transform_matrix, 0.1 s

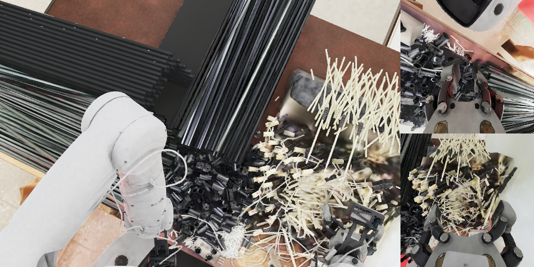R 461 -241 248, 81 13 -57, 18 -98 3, 120. L 183 142 50, -5 -4 -100, -61 79 0, 24. Camera 224 31 1216, 20 14 -97, 56 -83 0
right matrix: 0.561 0.176 0.809 0.461 0.127 -0.984 0.126 -0.241 0.818 0.032 -0.574 0.248; gripper: 0.120
left matrix: -0.788 -0.613 -0.045 0.183 -0.612 0.790 -0.036 0.142 0.058 -0.001 -0.998 0.050; gripper: 0.024

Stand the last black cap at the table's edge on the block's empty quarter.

left matrix: -0.791 -0.610 -0.043 0.184 -0.609 0.792 -0.032 0.142 0.054 0.001 -0.999 0.045; gripper: 0.023
